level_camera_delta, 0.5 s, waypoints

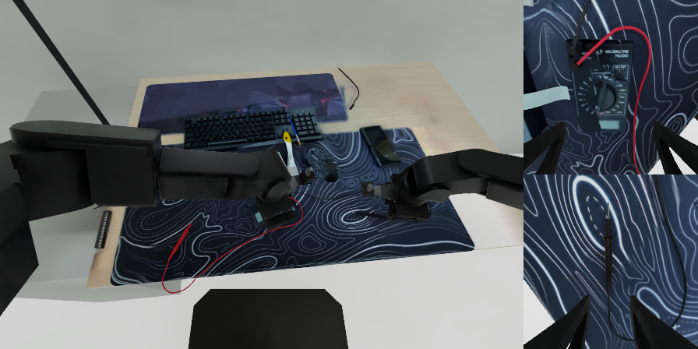R 324 549 220, 0 100 1, 15 -1 99, 40. L 17 533 220, 1 100 0, 39 0 -92, 87. Base. Camera 601, 0 86 51, 100 0 0

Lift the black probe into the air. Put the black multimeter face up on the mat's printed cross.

R500500500500500500499 L498501500500501502501
